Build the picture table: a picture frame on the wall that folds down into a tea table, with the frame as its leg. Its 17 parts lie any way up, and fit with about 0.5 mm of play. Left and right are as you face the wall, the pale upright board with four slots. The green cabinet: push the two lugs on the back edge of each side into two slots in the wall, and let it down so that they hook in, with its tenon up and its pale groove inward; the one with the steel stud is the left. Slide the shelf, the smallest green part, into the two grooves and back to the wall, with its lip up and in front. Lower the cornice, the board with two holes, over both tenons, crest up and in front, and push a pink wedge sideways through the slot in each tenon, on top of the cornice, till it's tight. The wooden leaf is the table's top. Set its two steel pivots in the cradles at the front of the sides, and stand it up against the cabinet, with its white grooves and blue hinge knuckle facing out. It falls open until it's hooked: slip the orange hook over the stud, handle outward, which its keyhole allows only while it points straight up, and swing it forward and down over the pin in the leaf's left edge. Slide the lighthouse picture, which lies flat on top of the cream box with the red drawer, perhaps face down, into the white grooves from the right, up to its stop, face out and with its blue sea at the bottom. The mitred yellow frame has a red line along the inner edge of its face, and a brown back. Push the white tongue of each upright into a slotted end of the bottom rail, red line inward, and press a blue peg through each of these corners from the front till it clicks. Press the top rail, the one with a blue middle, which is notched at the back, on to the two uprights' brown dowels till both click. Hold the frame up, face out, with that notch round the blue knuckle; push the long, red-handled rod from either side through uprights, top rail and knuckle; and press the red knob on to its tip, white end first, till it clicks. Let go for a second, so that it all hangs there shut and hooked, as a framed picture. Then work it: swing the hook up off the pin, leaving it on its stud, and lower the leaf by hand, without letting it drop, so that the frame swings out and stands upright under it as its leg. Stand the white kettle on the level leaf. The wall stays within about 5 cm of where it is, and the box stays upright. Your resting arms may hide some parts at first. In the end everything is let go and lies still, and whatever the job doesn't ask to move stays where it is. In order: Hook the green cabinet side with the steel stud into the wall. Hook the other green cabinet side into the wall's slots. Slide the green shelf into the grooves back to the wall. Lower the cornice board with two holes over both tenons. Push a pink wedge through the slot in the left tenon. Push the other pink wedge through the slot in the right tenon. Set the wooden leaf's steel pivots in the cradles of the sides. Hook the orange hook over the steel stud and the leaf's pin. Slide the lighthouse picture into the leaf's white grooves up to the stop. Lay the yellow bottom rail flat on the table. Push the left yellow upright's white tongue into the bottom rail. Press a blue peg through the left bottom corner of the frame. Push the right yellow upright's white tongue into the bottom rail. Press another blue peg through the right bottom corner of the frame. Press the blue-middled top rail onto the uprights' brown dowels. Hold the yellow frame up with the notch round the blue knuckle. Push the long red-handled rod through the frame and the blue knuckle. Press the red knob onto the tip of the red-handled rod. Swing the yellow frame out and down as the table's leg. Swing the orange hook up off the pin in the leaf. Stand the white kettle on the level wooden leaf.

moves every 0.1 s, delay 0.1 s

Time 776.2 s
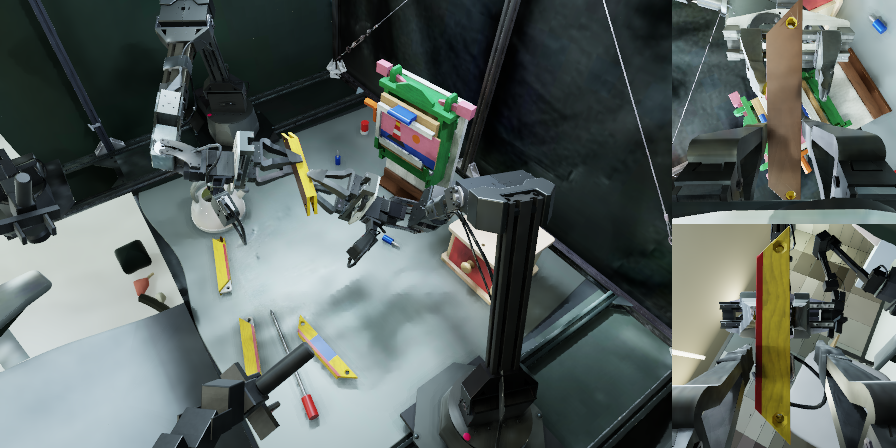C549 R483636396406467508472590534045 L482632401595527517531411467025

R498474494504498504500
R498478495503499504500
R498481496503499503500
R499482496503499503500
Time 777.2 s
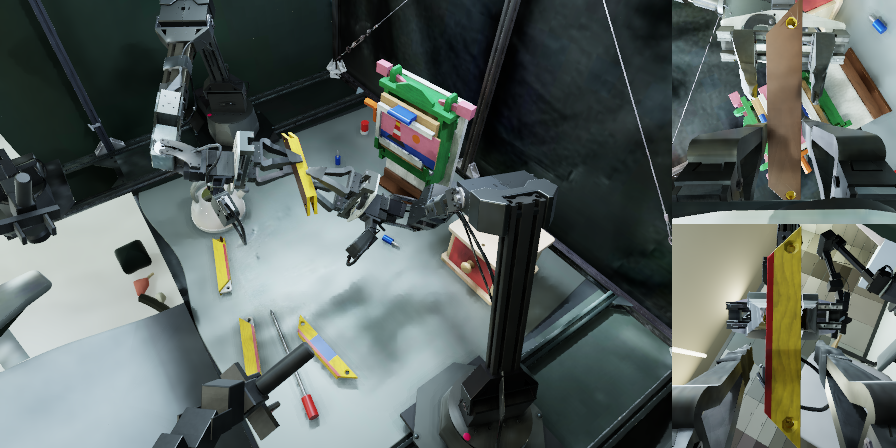C549 R483635396406467507471589535045 L482632401595527517531411467026

R501492498
R501492498
R501492499
R501492499
R501491498
R501491498
R501491498
R501491499
R501491498
R501492499
R501492499
R501491499
R501492498
R501489498502500503500
R499488497502499503500
R500489497502500502500
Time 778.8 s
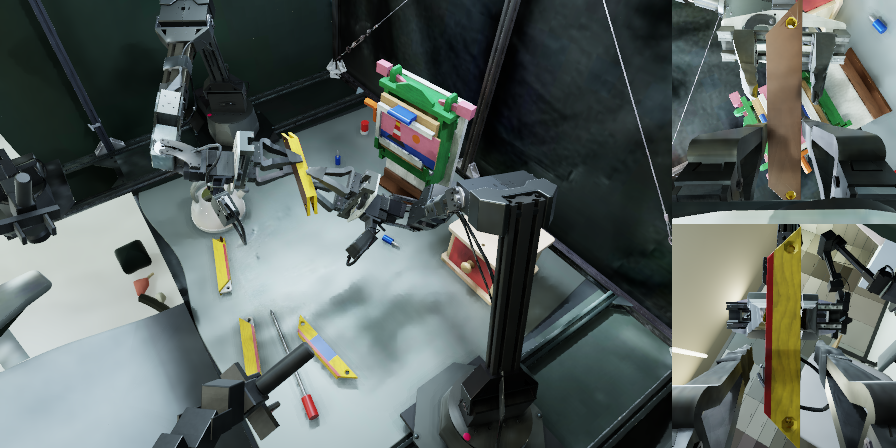C549 R483634396406465507470589535045 L482632401595527517531411467026

R499491497
R499491497
R499492497
R499493497
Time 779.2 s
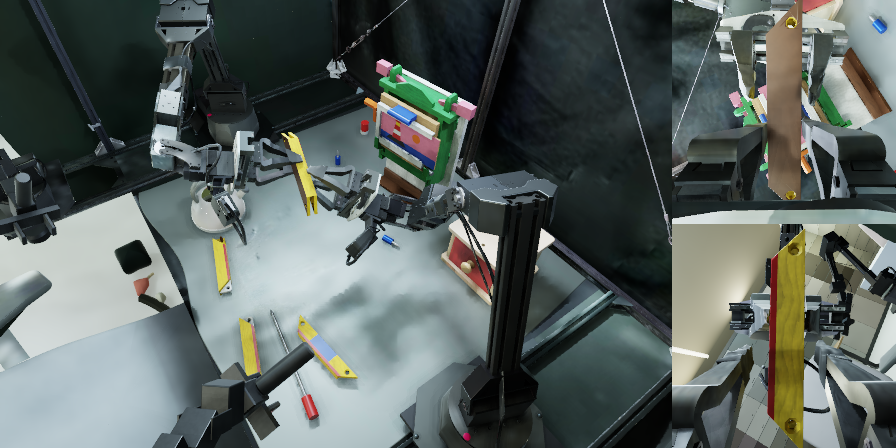C549 R483634396407465507470588535045 L482632401595527517531411467026

R499495497
R499494498
R499494498
R499494498
R499494497
R499494497
R499494498
R499494498
R499495497
R499494497
R499494497
R499494497
R499494497
R499494497
R499494497501499500460
R499495498501499500460
R499496498501499500469
R499495498501499501475 L500502501
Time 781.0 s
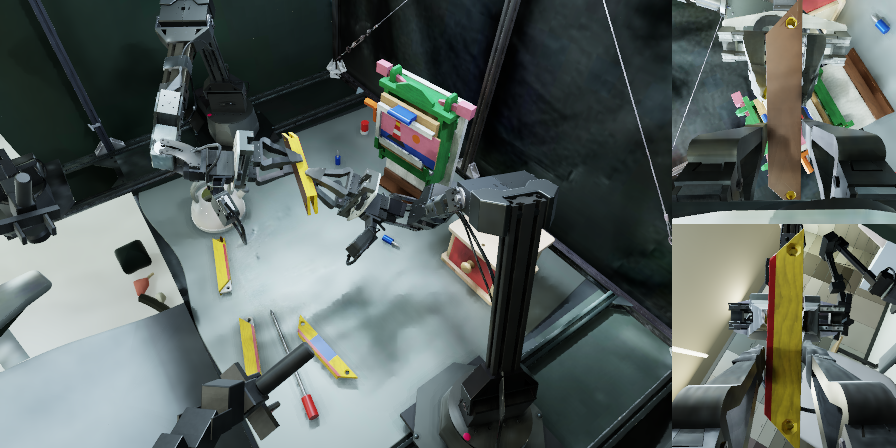C549 R483633396406465507470588536026 L482631401595526517530411467026

R499495498501499501475 L500502501
R499495498501499501475
R499495498
R499495498
R499495498
R499495498
R499495498
R499495498
R499496498
R500496498
R500496498
R499496498
R500495499
R500496498
R499496498
R499496498
R500495499
R499496498
R500496498
R500496498
R500496498 L500501500500500500523
R499496498 L500501501500500500523
R499495498 L501500501500500500519
L501497499
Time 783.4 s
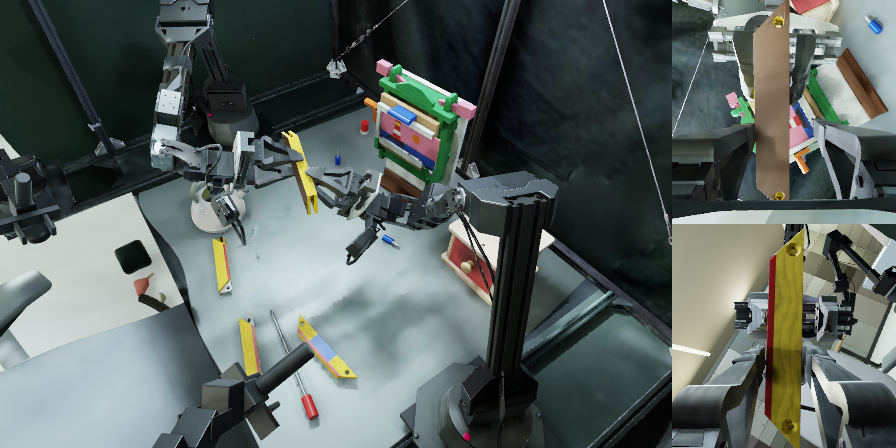C549 R483632395407464506469588536026 L481632401594529517533411467047

L501497499
L501496499
L501496499
L501496499
L502497499
L502496499
L502497500
L501497499
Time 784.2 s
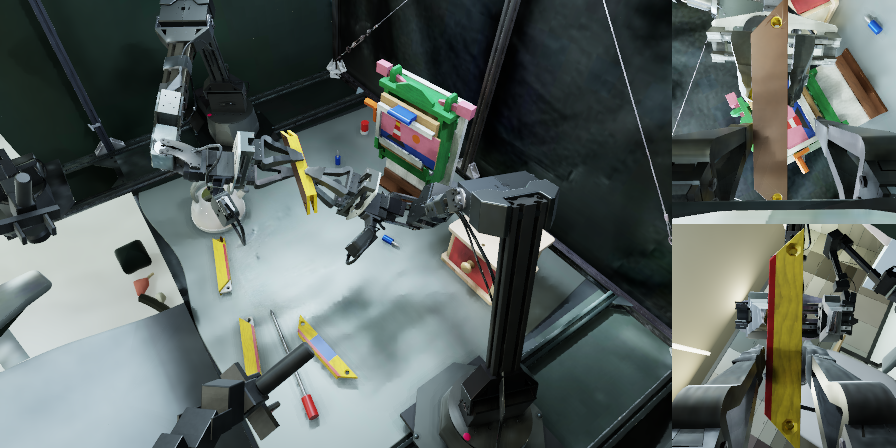C549 R483632395407465506469588536026 L481632401594528517533411467048

L501497499
L492495497
L484494495
L476491493499502498500
L473491491500503498500
R502500502 L479493492500503499500
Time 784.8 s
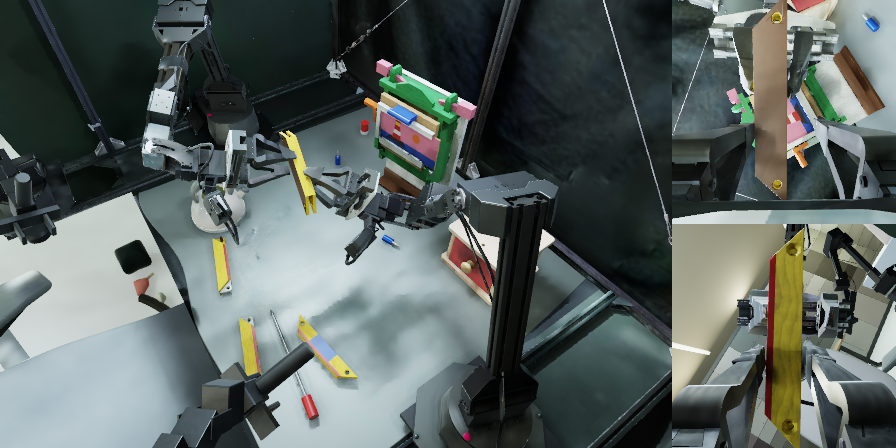C549 R482632395407465505469588536026 L476631400594528517532411467048

R502501502 L483494492
R502501501 L486493494
R502501501 L487493495
R502501502 L488493495499502498500
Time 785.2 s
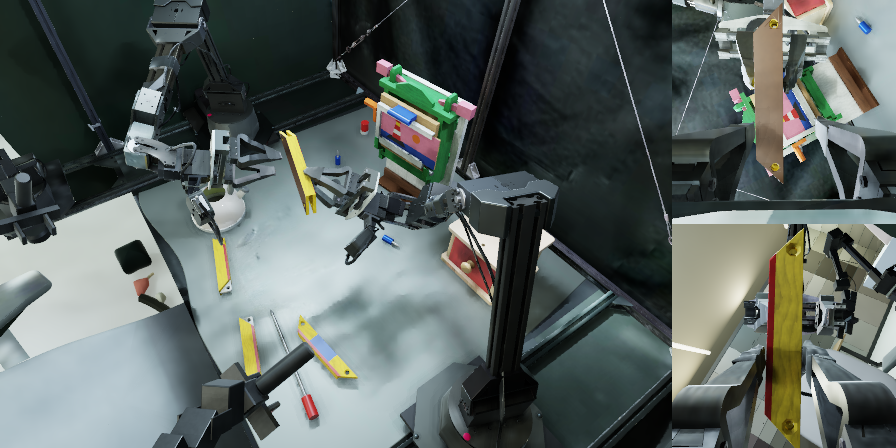C549 R482632395407465505469588536026 L471630399594529517533412467048

R502501502 L491494495499503498500
R502501502 L494495495
R501501501 L497495496
R501501501 L501495498499500498500
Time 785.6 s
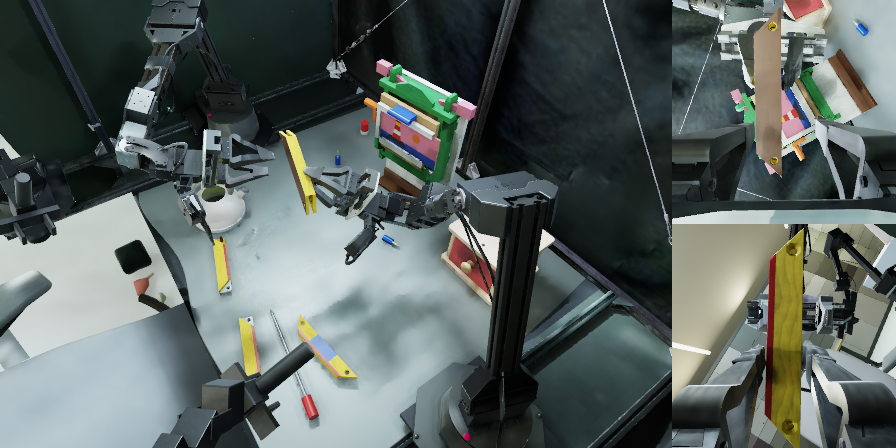C549 R482632395407464505469588536026 L469630399595528516532411466048

R502501501 L504495499
R502501502 L506495500499499498500
R501502501 L508495500
R501501501 L507495500
R502501502 L505496499
R502502502 L503496499
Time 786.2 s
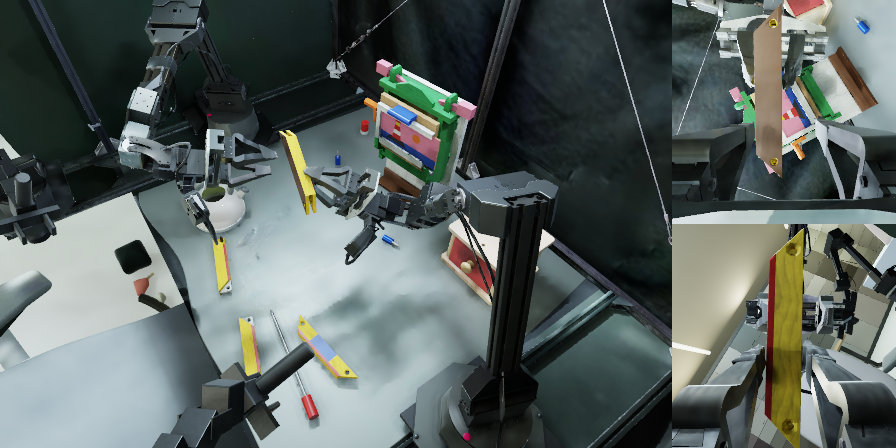C549 R482632395407464505469588536026 L470630399594528517533411467048

R502501501 L503495499
R502501501 L502496499
R502501501 L502496499
R501502501 L502497499
R502501501 L502496499
R502502502 L502496499
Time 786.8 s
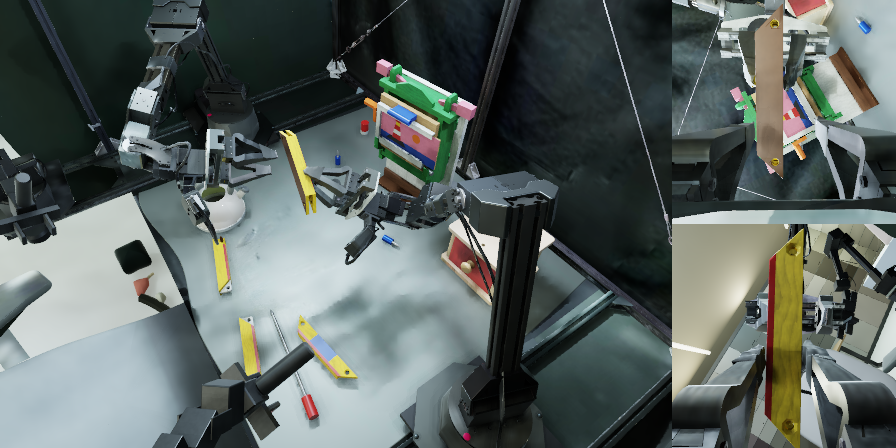C549 R482632395407464505469588536026 L470630399595528517532411467048

R501501501 L502497499
R501502501 L502497500
R501502501 L501497499
R501501501 L501498499
R501501501 L501497499
R502501501 L501497499
R502502502 L501497499
R501501501 L501497499
R501502501 L501497499
R501501501 L501498499
R501501501
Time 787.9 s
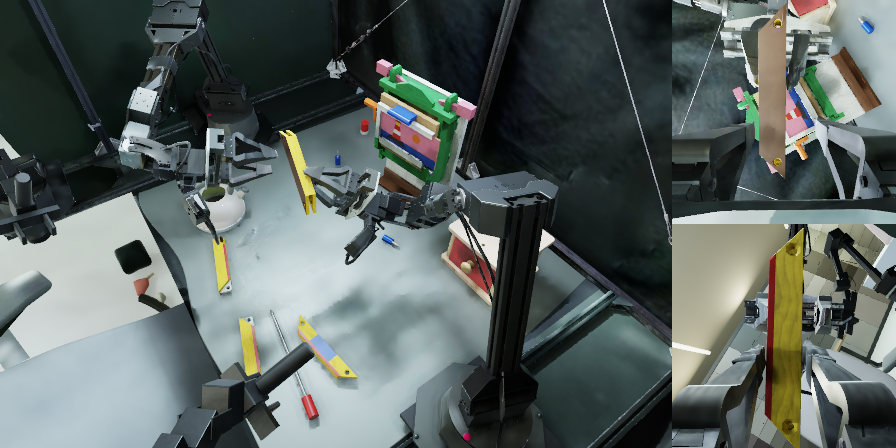C549 R482632395407464505469588536026 L471629399595527516531411467048

R501502501
R502502501
R502501501
R501501501 L495496508496499507500
R501501501 L491493518493499514500
R501502501 L486490524489500519500
R501502501 L483491526489501521500
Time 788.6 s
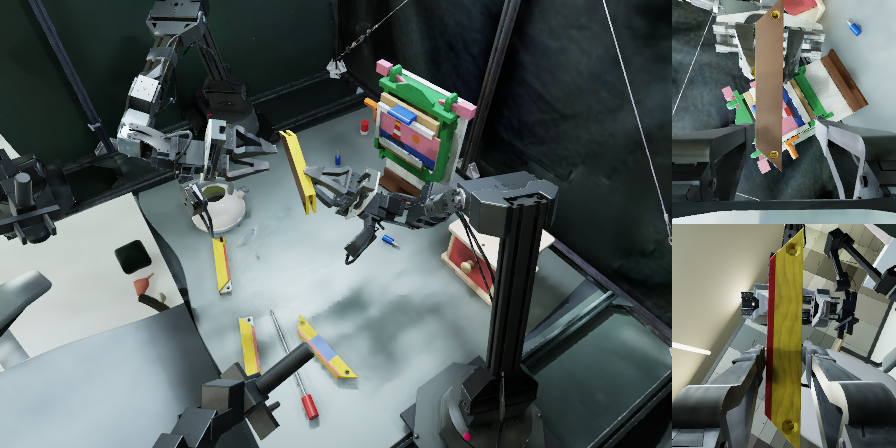C549 R482632395407464505469588536026 L469627403590540515543413474048

R501502501 L479495525490502521500
R501501501 L477496524491502521500
L474497523491503521500
R501501501 L471497522491504521500
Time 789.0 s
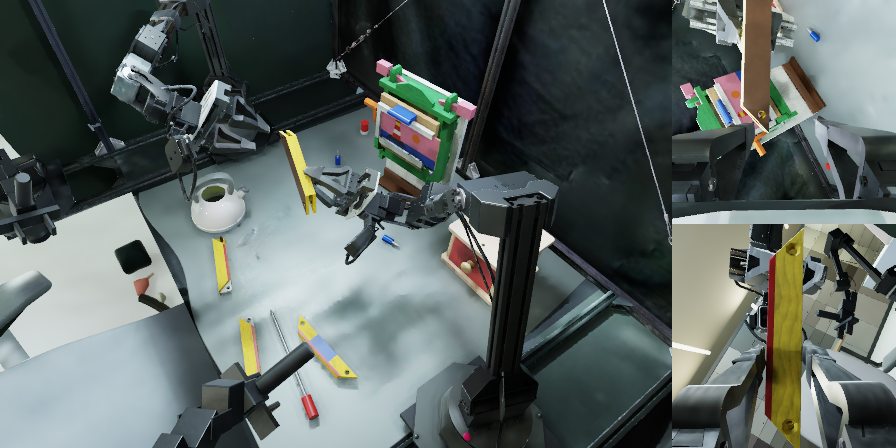C549 R482632395407464505469588536026 L463624412578563507563424486048

R501502501 L469497521491505521500
R501501501 L468498521491506520500
R501501501 L467497521490506520500
R501501501 L465497521491507520500
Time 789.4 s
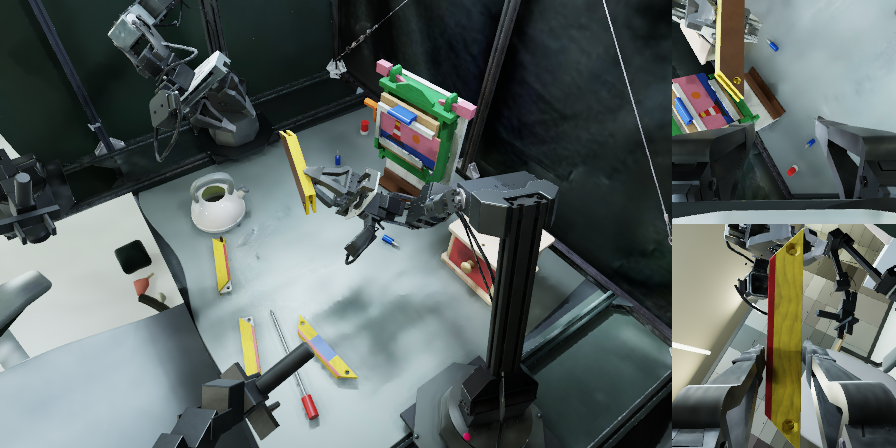C549 R482632395407464505469588536026 L453621420561579494579439493048

L464496520491507520500
L463497520491507520500
L462497519491508520500
L461496519491509520500
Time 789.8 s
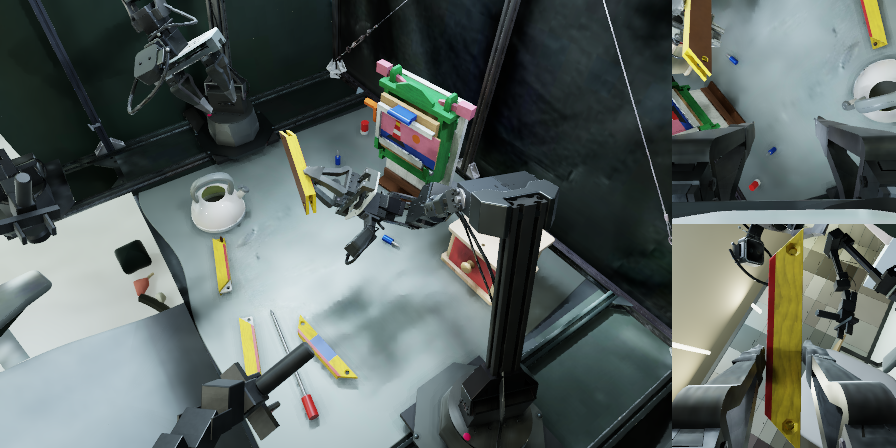C549 R482632395407464505469588536026 L443617427540589479591458495048

L461495521491509520500
L460495521491510519500
L471499513495507513500
L473500511497507512500
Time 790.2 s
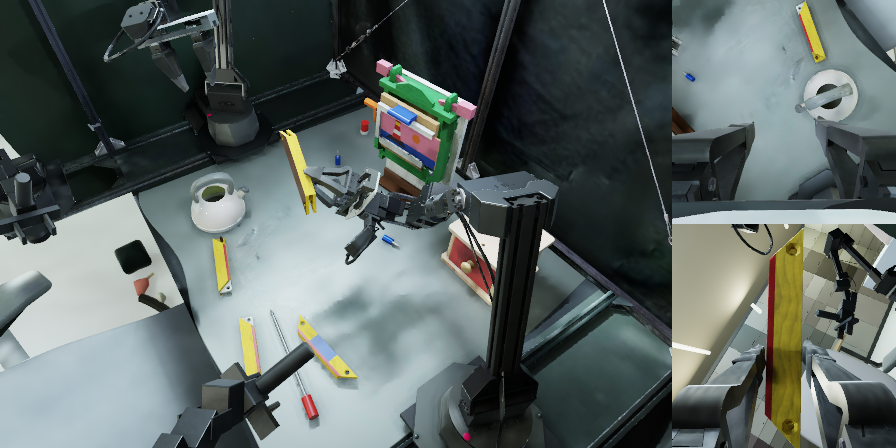C549 R482632395407464505469588536026 L432612435519591464597477492048

L474500512497507512500
L473499512496508512500
L481502506498506507500
L483504504500505506500
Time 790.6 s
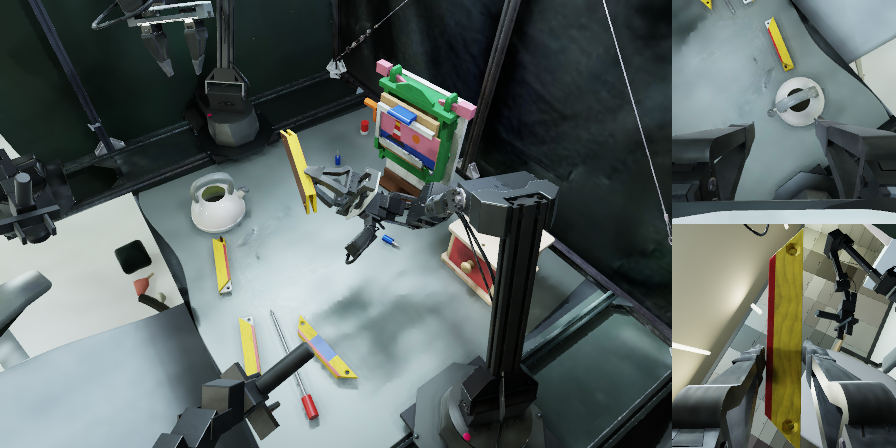C549 R483632395407464505469588536026 L426609440506590456599488488048

L483505504500505506500
L483504504500506506500
L485504503500506505500
L486505502501505505500
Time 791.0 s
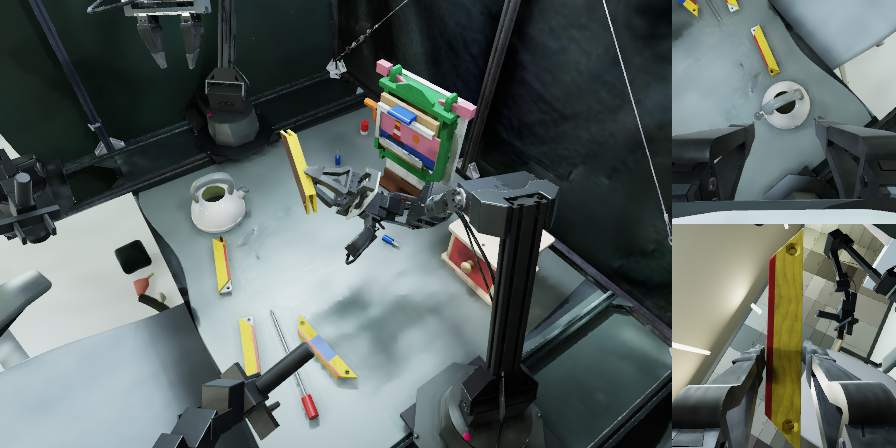C549 R483632395407464505469588536026 L422607443499588453599494486048

L487506501501504504500
L488506501501504504500
L487506501501505504500
L488506499502505503500
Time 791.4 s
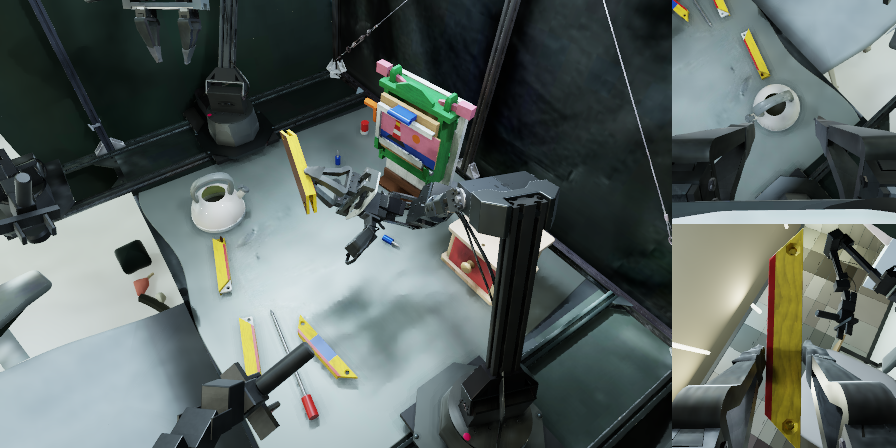C549 R483632395407464505469588536026 L420606445494587451599497484048

L491507497502504502500
L493508496503503501500
L494509496503503500500
L494509496503503500500
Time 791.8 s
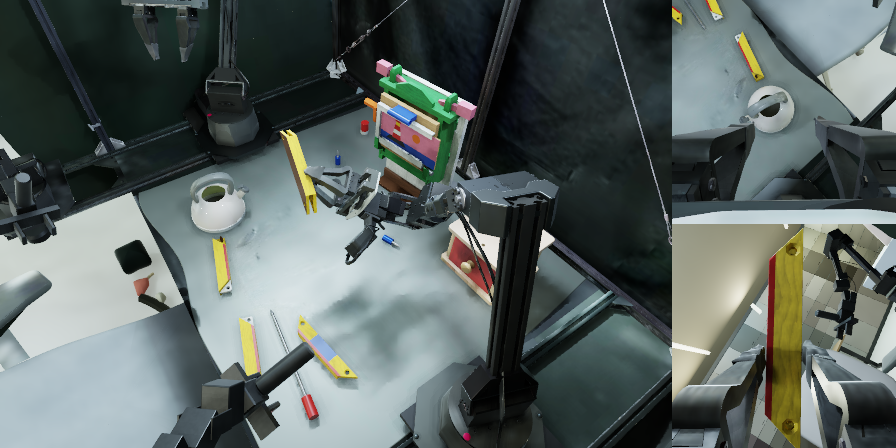C549 R483632395407465505469588536026 L419606445493586450599498483048

L493509496503503500500
L494509495503503500500
L494509495503503500500
L494509495503503501500
L494509495503503501500
L495509495503503500500
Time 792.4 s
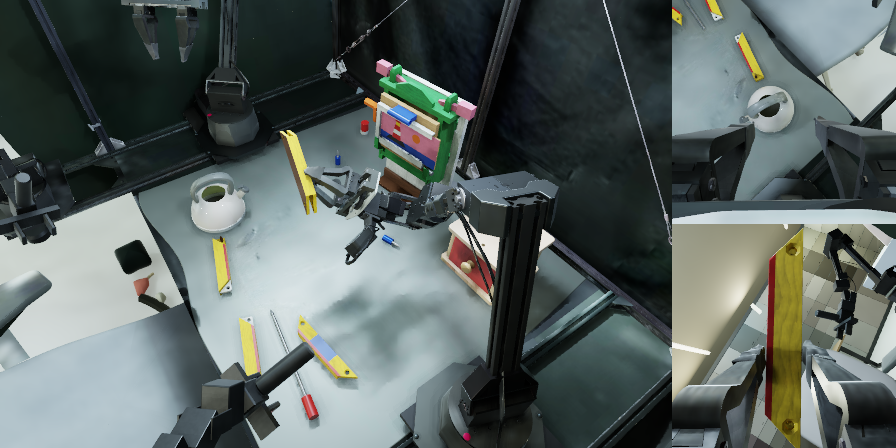C549 R483632395407465505469588536026 L419606445492586450599499483048

L495509495503503500500
L495509495504503500500
L495509495503502500500
R493512495500498492490 L495509495503502500500
R487524491501495485490 L495509495503503500500
R485530488503494481490 L495509495503503500500
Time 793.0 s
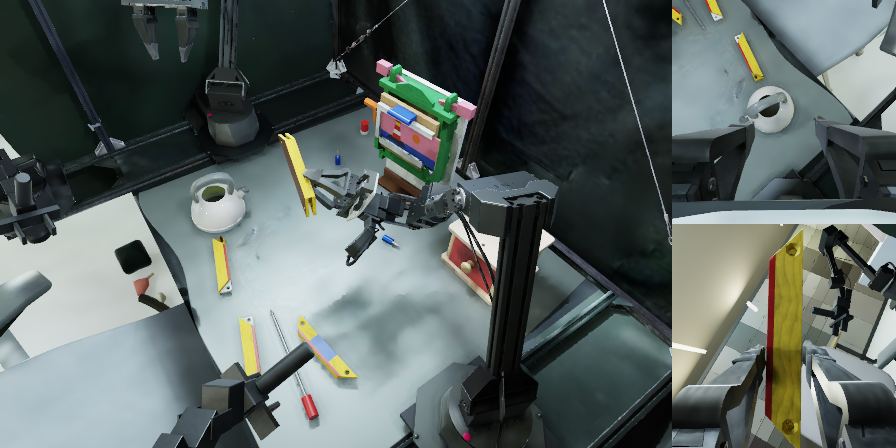C549 R481637394404472504475590535026 L419606445493586450599499483048

R485531487504493479490 L494509495504503500500
R486530487506492479490 L495509496504503500500
R487529488507492479490 L495509496504503500500
R490528489508493480490 L494509495503503500500
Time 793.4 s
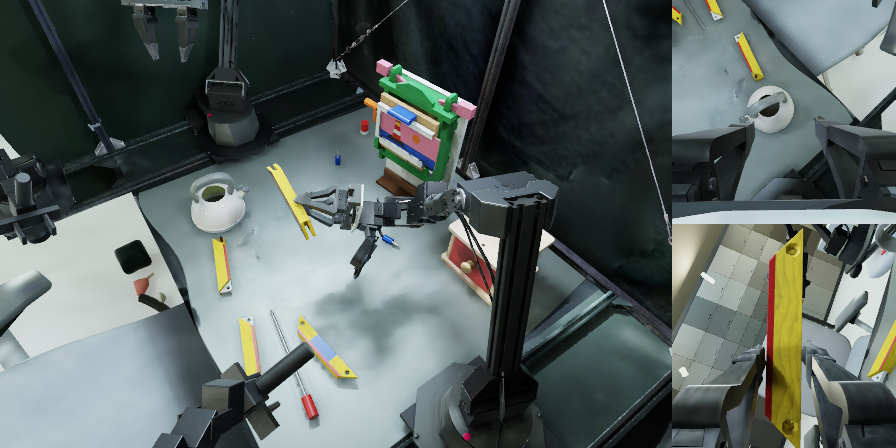C549 R477650390400498495496593537026 L419606446493586450599499483048

R493528490509493480490 L495508495503503500500
R496527493510493480490 L495508495503503500500
R499527495511494480490 L495509495503503500500
R501526497512494480490 L495508495503503500500
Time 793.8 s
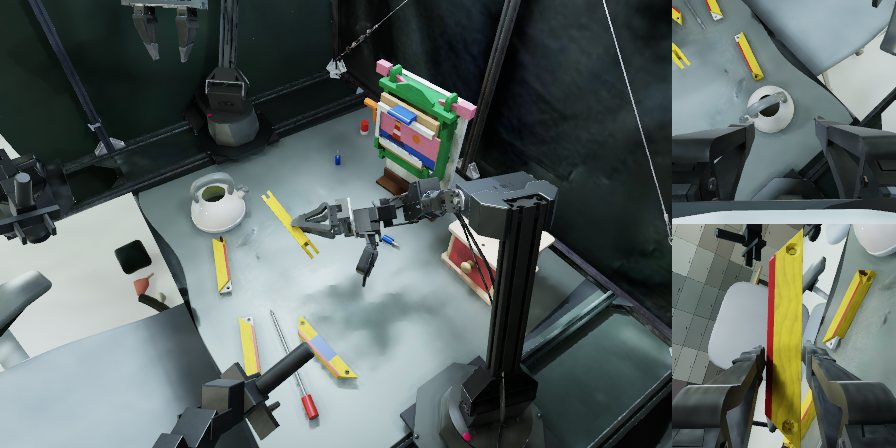C549 R477662387403523489516588546026 L419606446493586450599499483048

R503524499512494481490 L495509495503503500500
R505523502513494481490 L495508495503503500500
R507522504514495481490 L495509495503503500500
R509520507515495482490 L494509495503503501500
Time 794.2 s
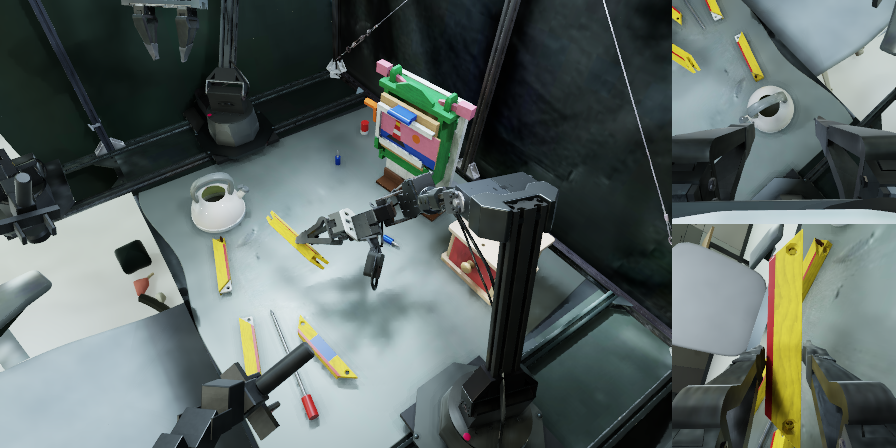C549 R480673387412547488532575557026 L419606445493586450599499483048

R509517509515495483490 L494509495504503500500
R511515512516495483490 L495509495504503500500
R511513514517495483490 L495509495503503500500
R512510518518495483490 L495508495503503500500
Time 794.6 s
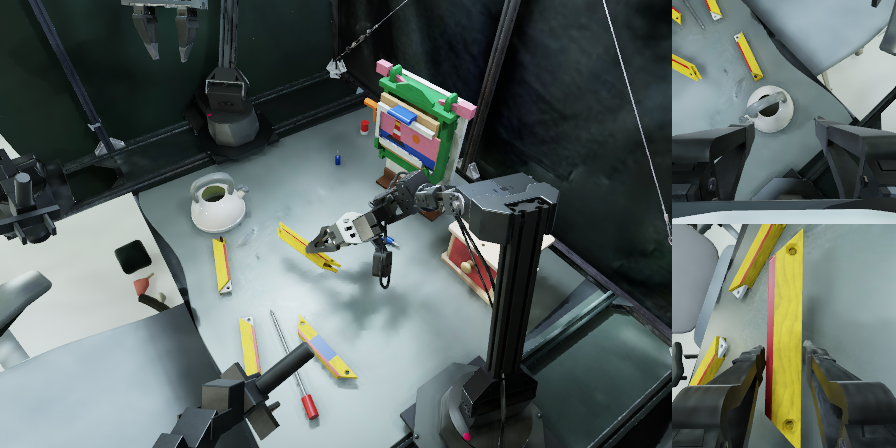C549 R485682390425566492543557570026 L419606446493586450599499483048

R513508520518495484490 L495508495503503500500
R513505521519495485490 L495508495503503500500
R512502524519494485490 L495508495503503500500
R511499525519494486490 L495509495503503500500
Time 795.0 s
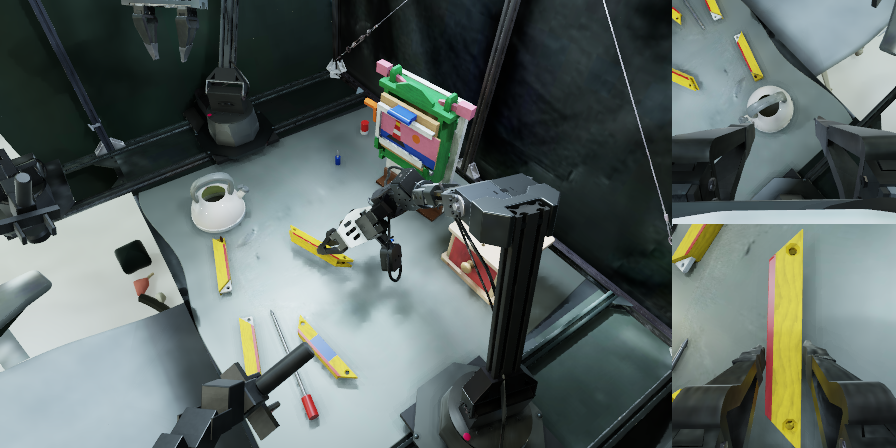C549 R491687396439580502548534581026 L419606446493586450599499483048

R509496523517495489490 L495509495503503500500
R506493520515496491490 L495508495503503500500
R501491514511497495490 L495509495503503500500
R499490513510497496490 L495509495503503500500
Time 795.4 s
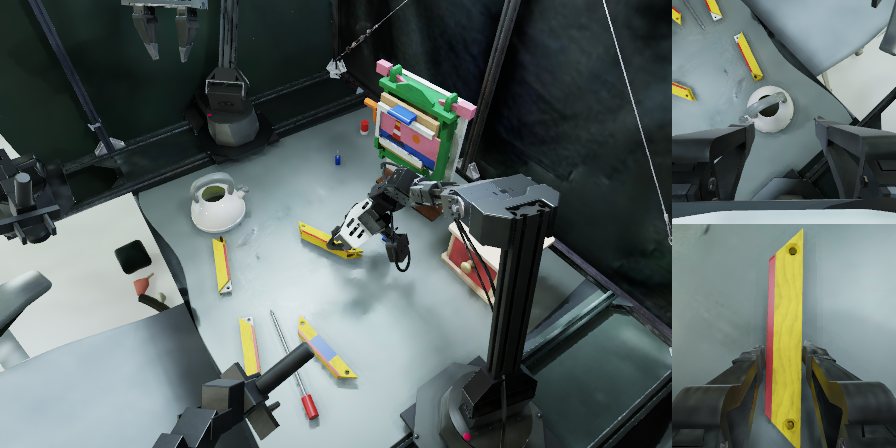C549 R495688401449585511548518586026 L419606446493586450599499483048

R499490514510497497490 L494508495503503500500
R500489514510497496490 L495509495504503500500
R500488514510497496490 L495509495503503500500
R499488514510497496490 L495509495503503500500
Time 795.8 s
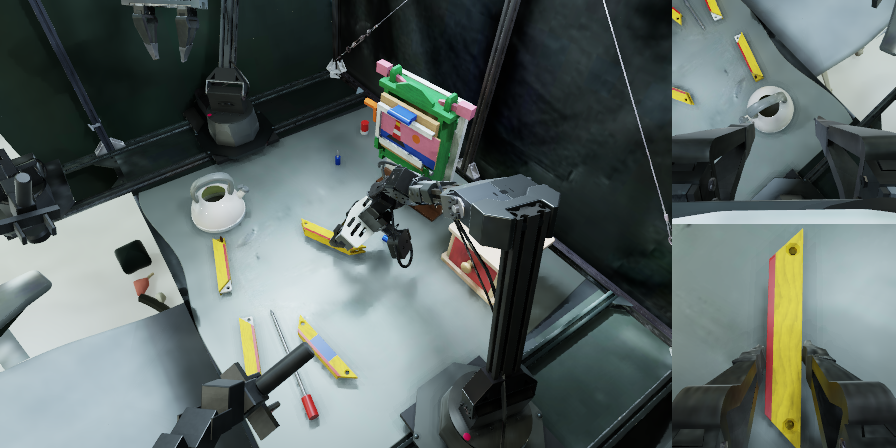C549 R497689404453587515546510588026 L419606446493586450599499483048

R499489514510497497490 L495508495503503500500
R498488512509498498490 L494509495503503500500
R496488509507498499490 L494509495503503500500
R496489507505498499490 L495509495503503500500
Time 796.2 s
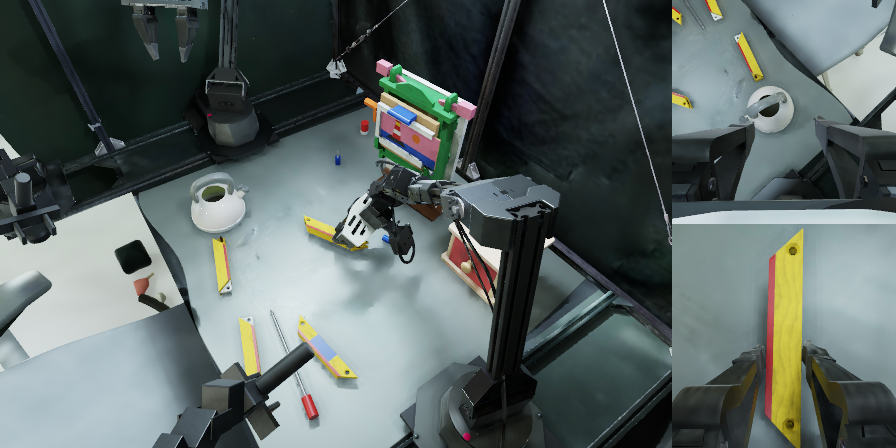C549 R498688406455587519546504589026 L419606445493586450599499483048

R494489505504498500490 L494509495504503500500
R494489505504498500490 L494508495504503500500
R494490505504498500490 L494508495503503500500
R494489505504498500490 L494508495503503500500
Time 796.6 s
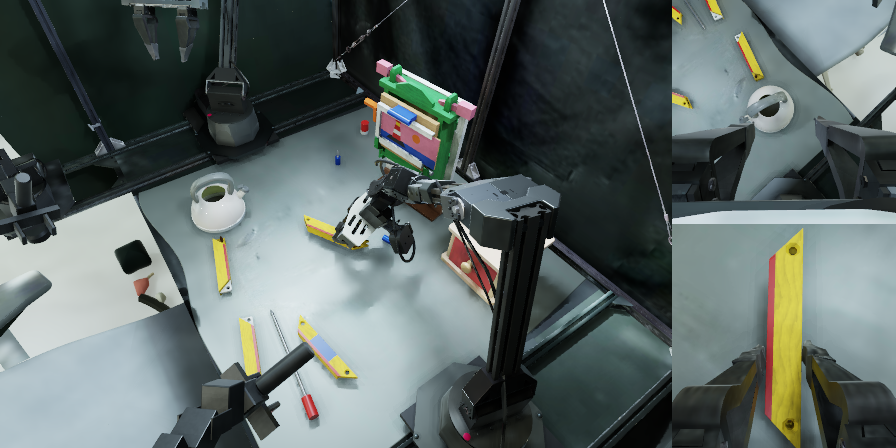C549 R498688406456588519545503589026 L419606446493586450599498483048

R495489505504499501490 L494508495503503501500
R495489505504499501490 L494509495503503500500
R495489506504499500490 L494508495503503500500
R496490505504499500490 L494508495503503500500
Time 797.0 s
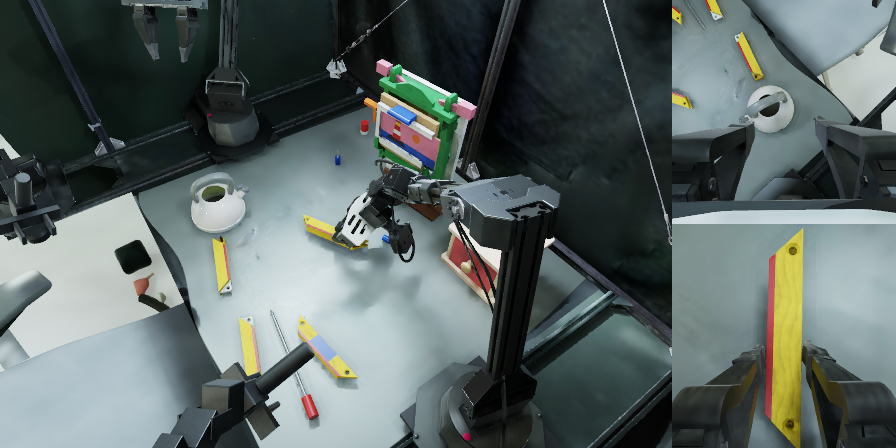C549 R498688406456588519546504589026 L419606446493586450599498483048

R495489505504498500490 L494508495503503500500
R495490505504498500490 L494508495503503500500
R495490505504498500490 L494508495503503500500
R495489506505499501490 L494509495503503500500
R495490506504499501490 L494508495503503501500
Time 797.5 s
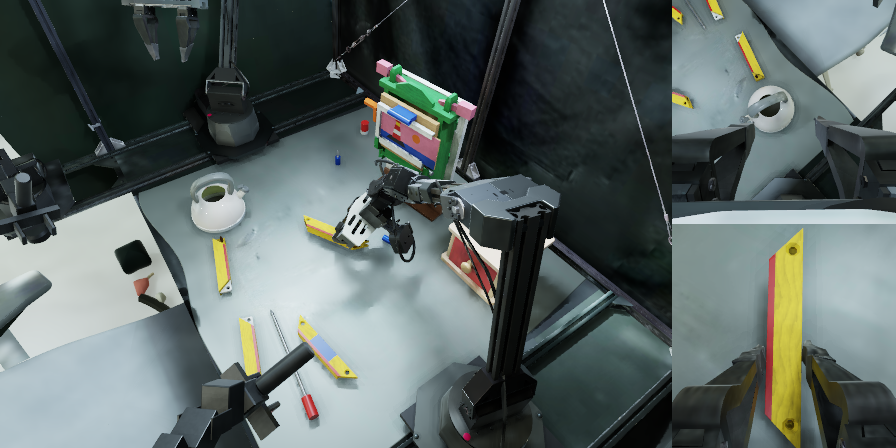C549 R498688406456588519546504589026 L419606446493586450599498484048

R495490505504499500490 L494509495504503501500
R496490505504498500490 L495509495503503500500
R495491504504498500490 L495508495503503500500
R495491504504498500490 L495509495503503500500
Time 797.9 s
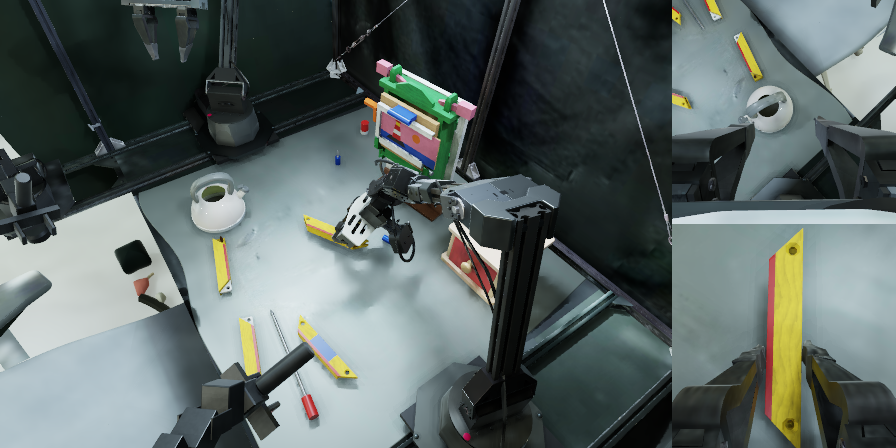C549 R498688407456588519546503589026 L419606446492586450599499483048

R495490504504498500490 L495508495503503500500
R495490505504499500490 L495509495503503500500
R495489505504499500490 L495509495504503500500
R494496505504498500490 L495509494504503500500
R494501505504498500490 L495508495503503500500
R495505505504498500490 L495508495503503500500
R495507504503498500490 L495508495503503500500
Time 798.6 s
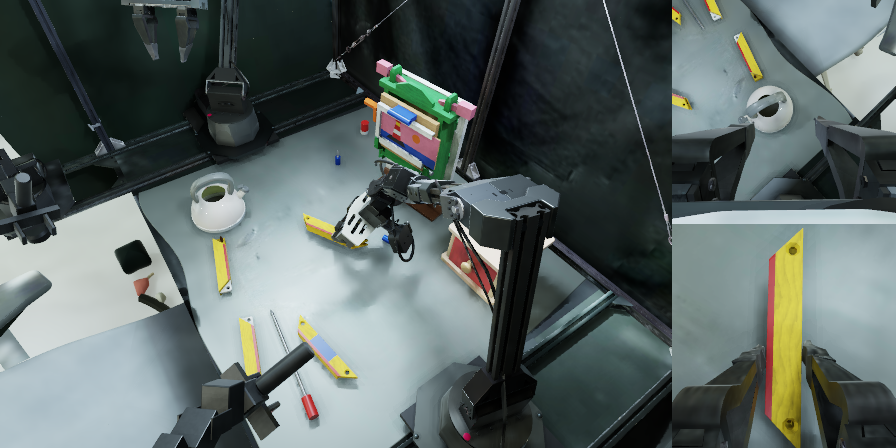C549 R497689408455587521545502589026 L419606446492586450599499483048

R495507502 L495508495503503500500
R496507501 L495508495503503500500
R496506500 L495508495503503500500
R496507500 L495508494503503500500
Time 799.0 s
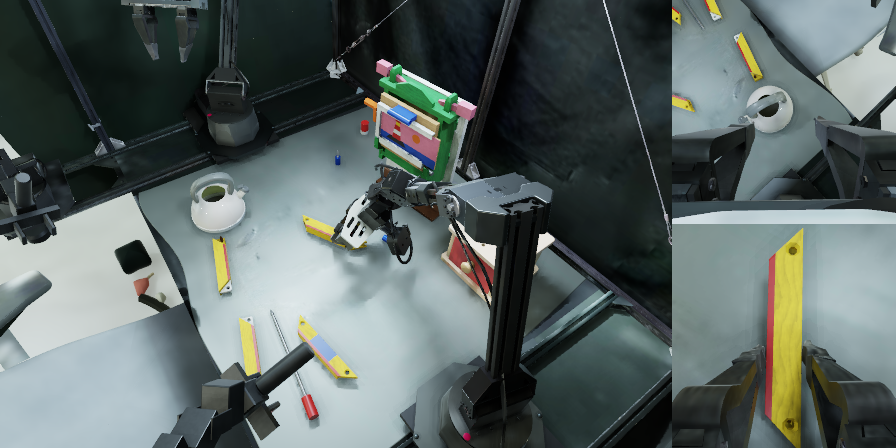C549 R497691408455587522545501589026 L419606446492586450599499483048

R497508499 L495508495503503500500
R497506499 L495508495503503500500
R497503498501498498490 L495508495503503500500
R497503497 L495508495503503500500
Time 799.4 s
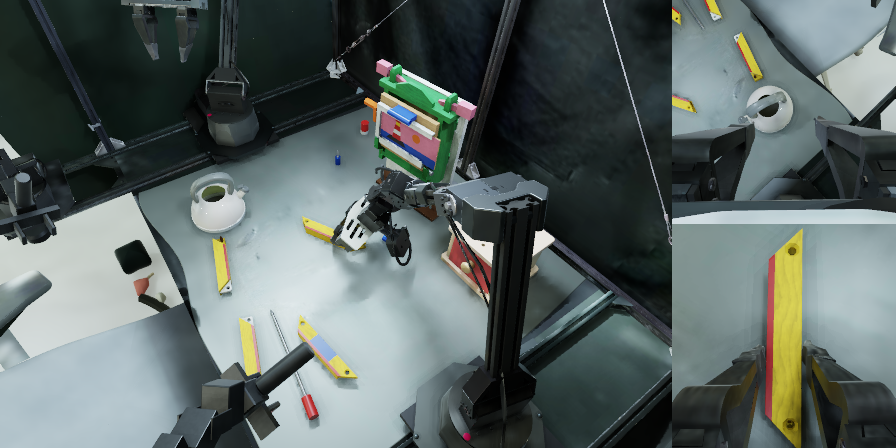C549 R496693409455586522546501589026 L419606446492586450599499483048

R498503498 L495508495503503500500
R498502498 L495508494503503500500
R497503497 L495509495503503500500
R497503498 L495508495503503500500
R497502498 L495509495503503500500
R497503497 L495509494504503500500
R497503497 L495509495503503500500
R497503497 L495508495503503500500
R498503498 L495508495503503500500
R497503497 L496509495503503500500
R498503498 L495509495503503500500
R498502498 L495509495503503500500
R498502498 L495509495503502500500
R497503497 L495509495504503500500
R499502499501499499490 L495509495504503500500
R500500500500500500490 L495508495503503500500
R500500500500500500514 L495508495503503500500
R500501500500500500510 L495508495503503500500
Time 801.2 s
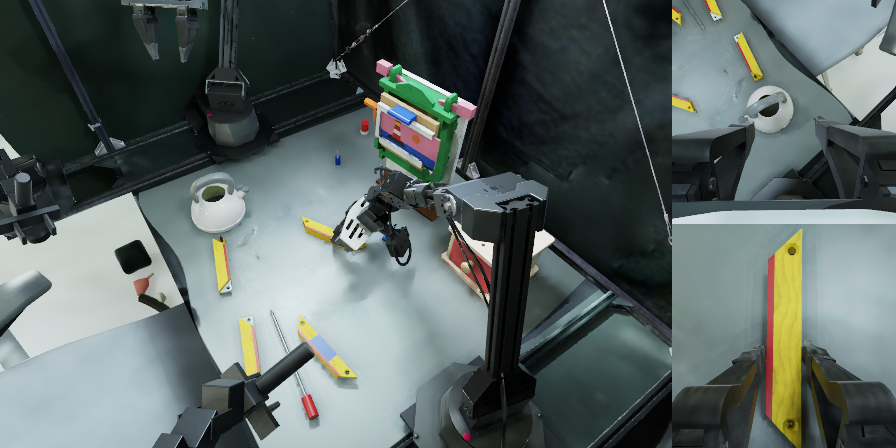C549 R496693409455587522546501589027 L419606446493586450599499483048

R500500501501500500508 L495508495503503500500
L495508495503503500500
L495509495503503500500
L495509495503503500500
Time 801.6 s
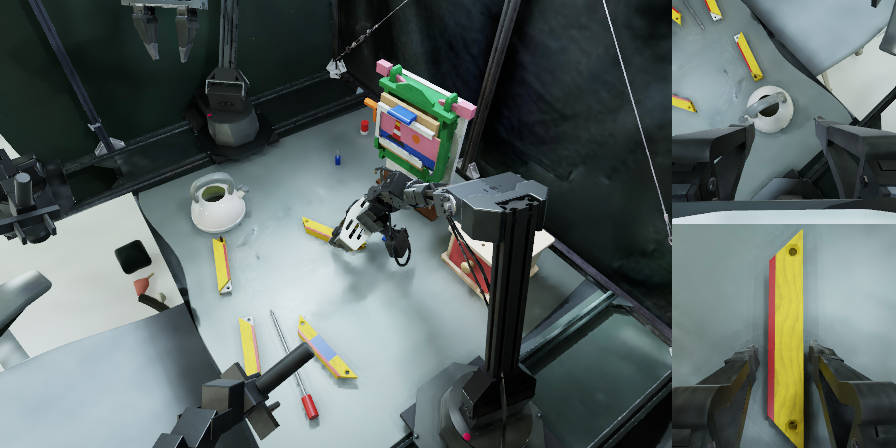C549 R496693408454586522546502589035 L419606446493586450599499483048

L495509495503503500500
L495508494503503500500
L495509495504503500500
L496507496503502500500
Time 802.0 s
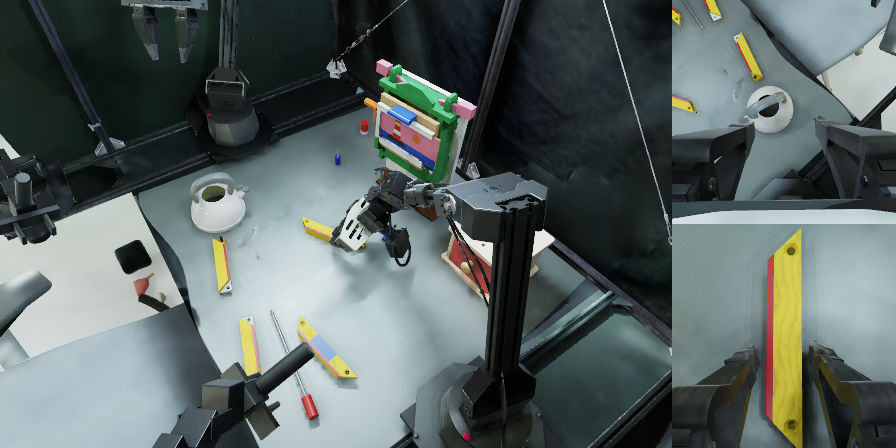C549 R496693409455586522546501589035 L419606445492586450598499483048

L496506496503502500500
L497506497503502500500
R503494499 L496505497
R506488497 L496505497
R508482496 L497505497
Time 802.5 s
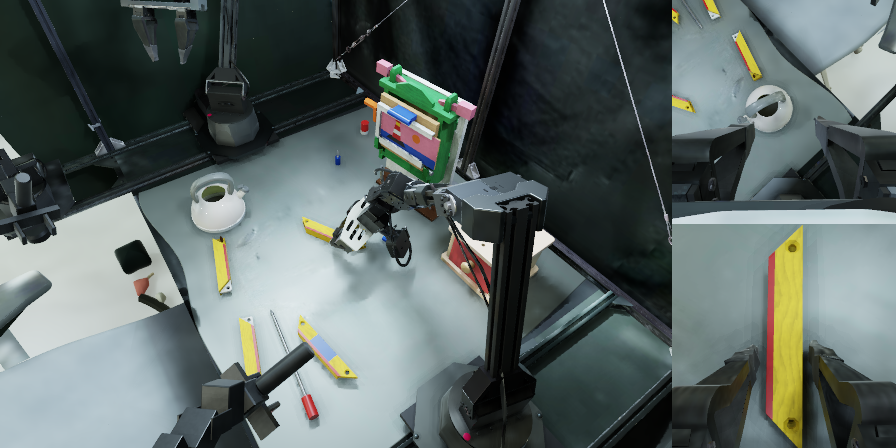C549 R497693408455587522545501589035 L419606445492587451598499483048

R509479497 L497505497
R509480496 L497505497
R509480496 L497505497
R506485499 L497506497
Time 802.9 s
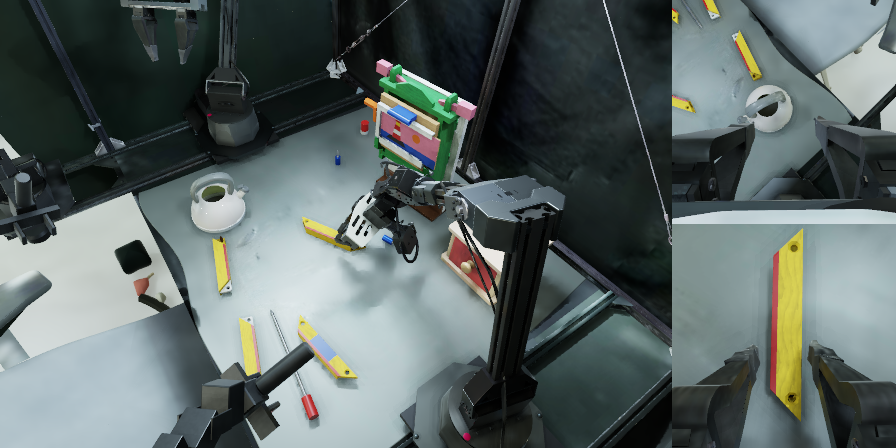C549 R500687406455587522545501589035 L418607445492587451598499482048

R504492500 L498504498
R502496500 L499503498
R501497501 L499503499
R501496501 L498503499
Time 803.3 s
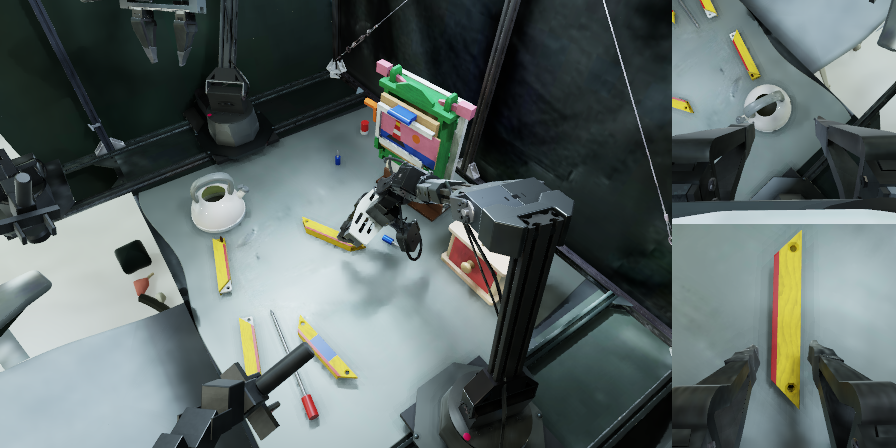C549 R501685406455587522545501589035 L418607445492587452598499481048

R501497501 L499502499
R501496501 L499502499
R500496501 L499503499
R500496501 L499502499
R501497501 L499503499
R501497501 L499502499
R501496501 L499502499
R501496501 L499502499
R500496501 L499502499
R501498501 L499502499
L499502499
L499503499
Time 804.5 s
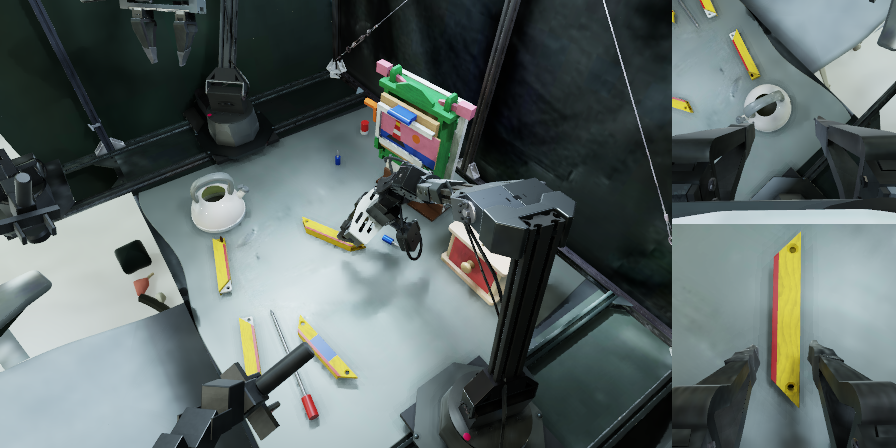C549 R501685406455587522545501589035 L418607445492587452598499481048

R496498501501496499500 L499502499
R491499500502493498500 L499502499
R487498501503490497500 L499502499
R483498502504488497500 L499502499
R482499502504487497500 L499502499
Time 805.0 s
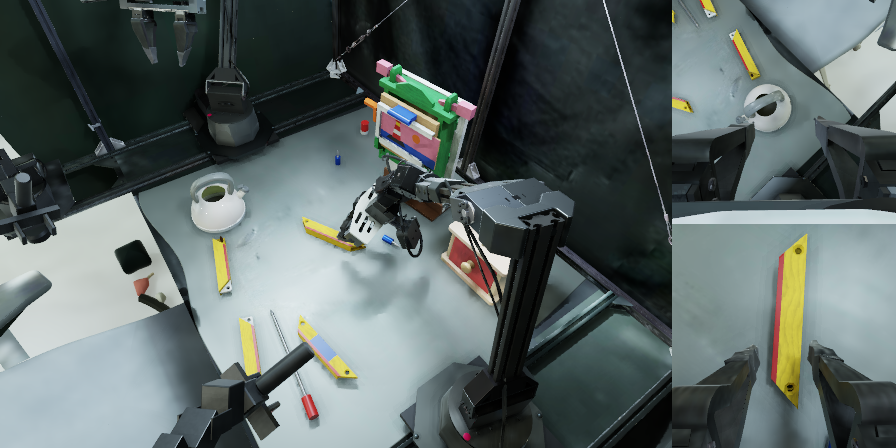C549 R499684406456587520538498592035 L418607445492587452598499481048

R481501501503487497500 L499502499
R483501501503488497500 L499502499
R482501500503488497500
R482500501504488497500
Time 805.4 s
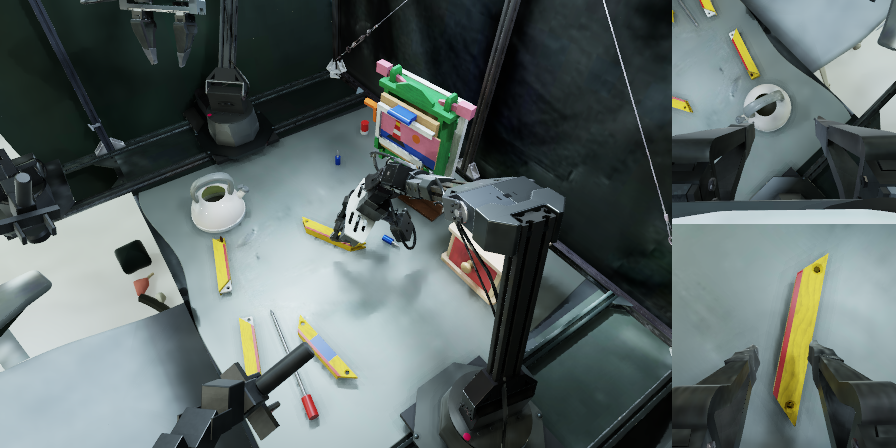C549 R495684405457588517525494597035 L418607444491588453598499481048

R482501500504487497500
R482501500504487497500
R482501501503488497500
R482501501503488497500
